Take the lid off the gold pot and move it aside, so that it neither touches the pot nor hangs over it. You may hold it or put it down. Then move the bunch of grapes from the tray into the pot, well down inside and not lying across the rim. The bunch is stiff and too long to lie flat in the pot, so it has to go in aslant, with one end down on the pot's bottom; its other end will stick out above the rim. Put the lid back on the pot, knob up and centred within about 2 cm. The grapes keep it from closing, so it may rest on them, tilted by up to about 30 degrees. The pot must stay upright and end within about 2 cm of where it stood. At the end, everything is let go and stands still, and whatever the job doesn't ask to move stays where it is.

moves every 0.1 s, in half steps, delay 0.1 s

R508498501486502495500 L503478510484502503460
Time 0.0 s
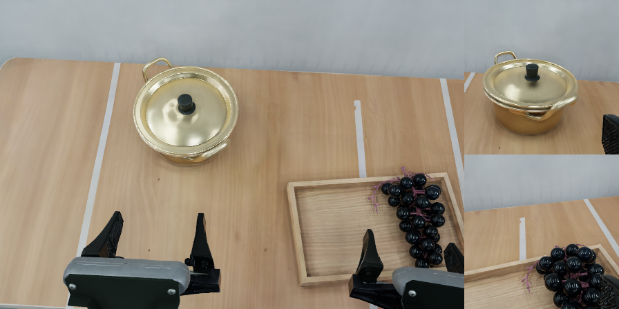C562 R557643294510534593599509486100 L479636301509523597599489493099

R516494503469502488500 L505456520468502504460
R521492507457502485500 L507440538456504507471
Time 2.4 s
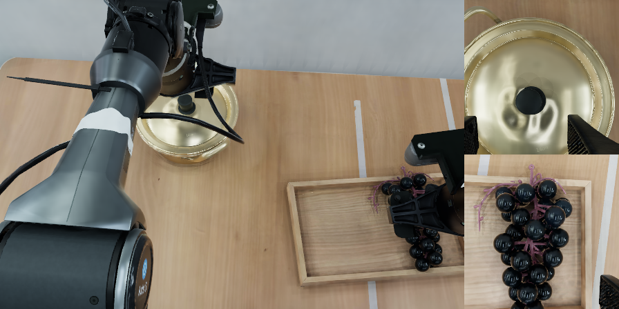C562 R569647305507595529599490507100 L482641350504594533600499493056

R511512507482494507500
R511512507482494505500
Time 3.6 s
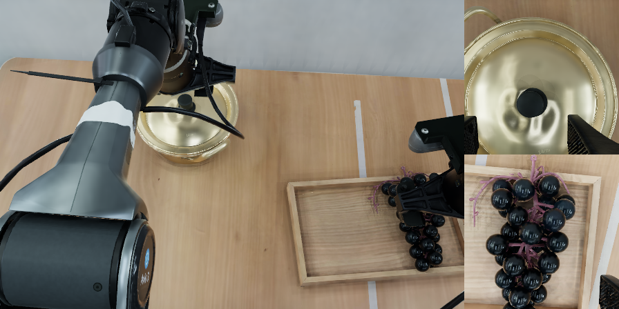C562 R571650307501599516599497513100 L482641351503595532600499493056

hold
hold
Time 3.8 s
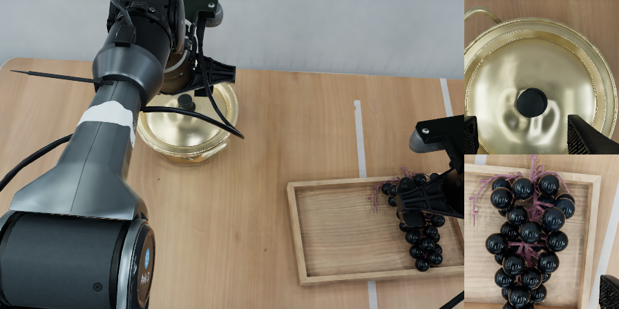C562 R572650307501599516599497513100 L482641351503595532600499493056

hold
R501526508496500502500 L503530508
R501550516490502503500 L505558516
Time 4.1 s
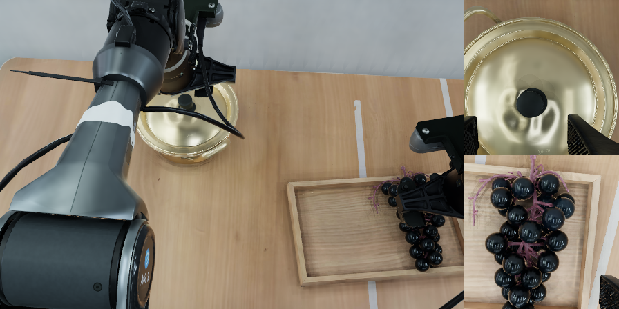C562 R572650307501599515599497514100 L482642351503595532600499493056

R501548518492502503500 L503558516
R499550518494502502500 L503562516
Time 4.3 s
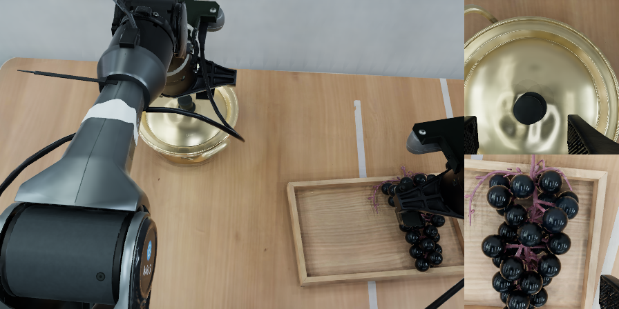C562 R572654308500599511599499513100 L483646352503595531600499492056

R499548516 L501556514
R499550514498502500500 L503556514
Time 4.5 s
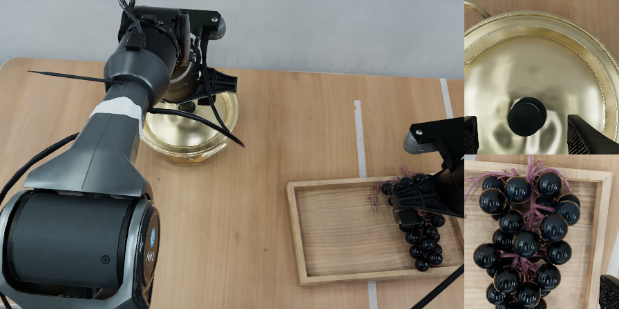C562 R572657309499600509599500513100 L483651353503595531600499492056

R499538510 L501544510
R497534508498502500500 L500524506
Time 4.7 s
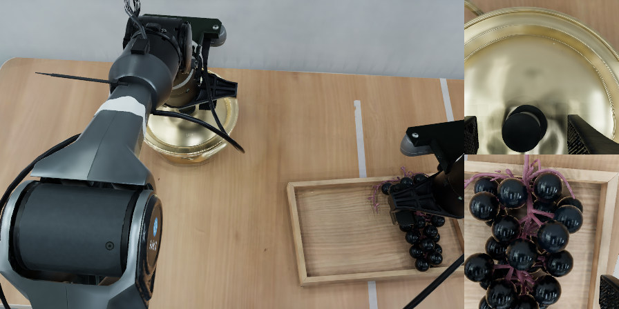C562 R573661310499600508599500512100 L483655354503595531600499492056

R497530508 L500510504
R494530506 L500504502
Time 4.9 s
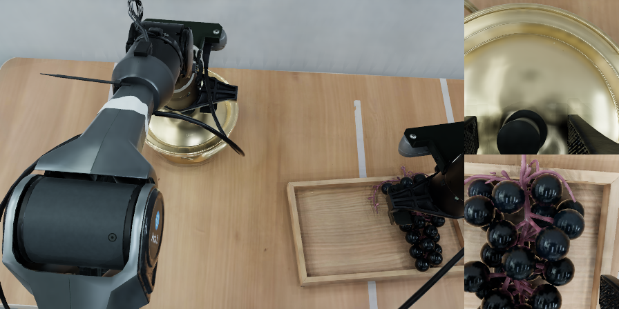C562 R573663310498600507599501512100 L483657354503595531600499492056

R494528504
R496524504
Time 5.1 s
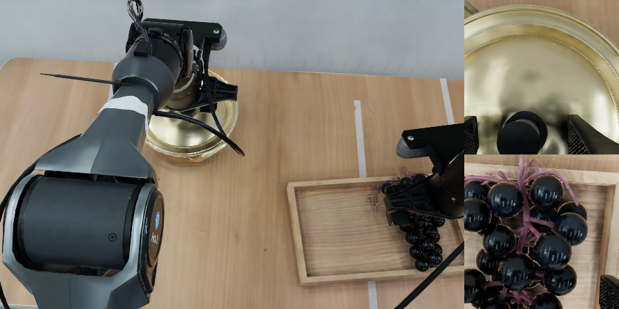C562 R573666311498600507599501512100 L483657355503595531600499492056

R496522504
R496522502
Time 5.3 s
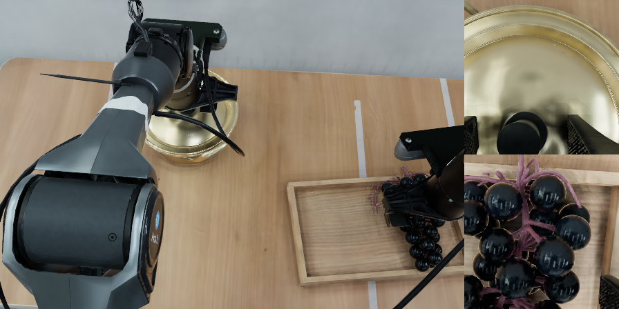C562 R573667311498600507599501512100 L483657355503595532600499492056

R496522502
R496516502
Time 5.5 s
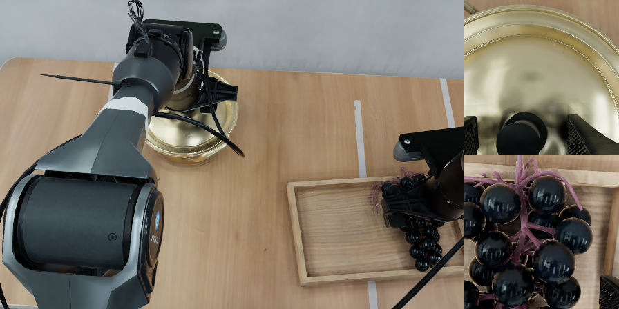C562 R573669311498600507599501512100 L483657355503595532600499492056

R496510502
R496506502
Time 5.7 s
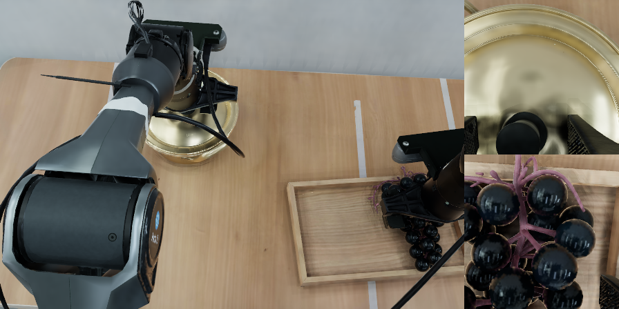C562 R573670311498600507599501512100 L483657355503595532600499492056

R494504500
R494504500
